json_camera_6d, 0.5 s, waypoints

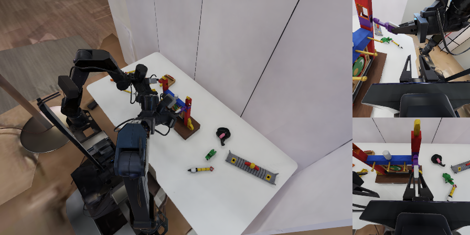R 2 -18 854, 65 -17 74, 66 61 -43, 10. L -105 -46 883, 52 77 -38, -74 18 -65, 23. Camera 900, 0 -57 -82
{"right": {"position": [0.002, -0.018, 0.854], "rotation": [0.378, -0.773, -0.509, 0.663, 0.610, -0.435], "gripper": 0.010}, "left": {"position": [-0.105, -0.046, 0.883], "rotation": [0.433, -0.618, -0.656, -0.736, 0.177, -0.653], "gripper": 0.023}}

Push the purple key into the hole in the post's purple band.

{"right": {"position": [0.006, -0.021, 0.857], "rotation": [0.380, -0.777, -0.502, 0.673, 0.605, -0.425], "gripper": 0.000}, "left": {"position": [-0.105, -0.046, 0.883], "rotation": [0.431, -0.616, -0.659, -0.732, 0.188, -0.655], "gripper": 0.024}}
